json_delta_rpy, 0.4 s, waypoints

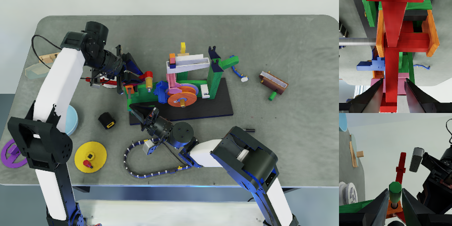R 342 137 150, 52 84 16, 3 -20 98, 15. L 433 116 189, 8 -68 -73, 99 12 0, 27. Camera -2 7 851, 43 2 -90, 2 -100 -1

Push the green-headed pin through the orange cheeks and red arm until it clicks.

{"right": {"position": {"x": 29.1, "y": -7.3, "z": 0.7}, "rotation": {"roll": 0.5, "pitch": -0.1, "yaw": -2.5}, "grip": 0.00}, "left": {"position": {"x": -0.7, "y": -1.8, "z": 1.9}, "rotation": {"roll": -0.9, "pitch": 0.2, "yaw": -0.3}}}
